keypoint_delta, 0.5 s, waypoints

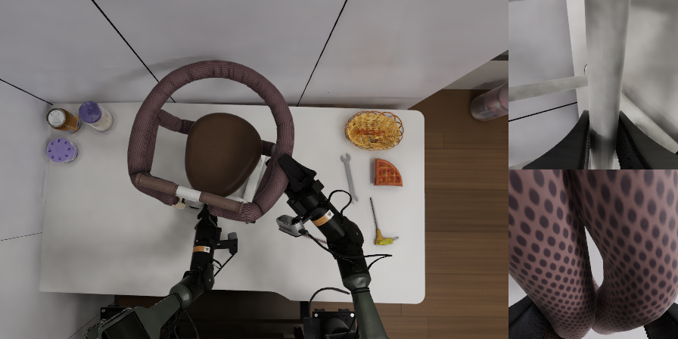R 48 770 73, -65 -21 73, 29 -96 -2, 68. L -128 1080 -15, 7 46 89, -8 89 -45, 18. Camera 1171, 0 100 8, 100 0 0

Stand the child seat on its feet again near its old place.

R515522497513441499498520496 L510509502496477514493507496
